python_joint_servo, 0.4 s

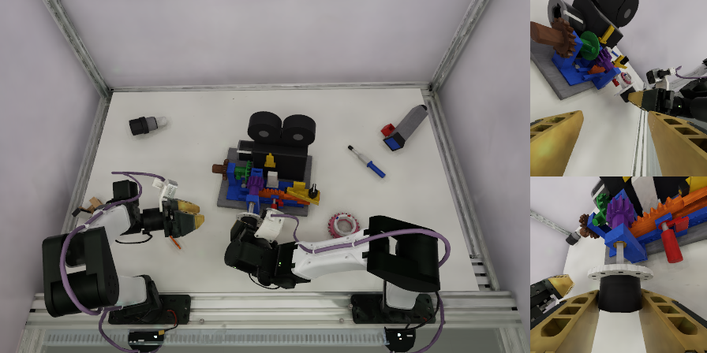R joints 79 100 50 -1 45 86, 189 58 85, 78 31 -55, -11 -79 -60, 42. L joints 12 78 28 -31 77 35, 216 185 116, 23 -94 -23, -64 -33 70, 80. Camera -159 -4 966, 49 2 -87, 0 -100 -2
right.servo_j([1.374, 1.737, 0.872, -0.011, 0.786, 1.503])
right.gripper.move(0.042)
left.servo_j([0.204, 1.358, 0.493, -0.541, 1.343, 0.616])
left.gripper.move(0.080)

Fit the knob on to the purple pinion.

right.servo_j([1.337, 1.741, 0.863, 0.042, 0.751, 1.446])
right.gripper.move(0.000)
